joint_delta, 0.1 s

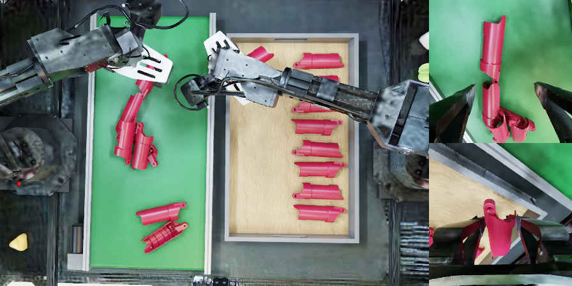R joints -20 29 -16 -14 79 -48, 203 -32 100, 21 -12 -97, 84 54 12, 40. L joints 31 -1 17 3 70 -42, 182 172 154, 7 -3 -100, -32 -95 1, 64. Camera 10 -1 885, 3 3 -100, 2 -100 -3

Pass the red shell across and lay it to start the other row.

R468520460523558563460 L507488537509473537501
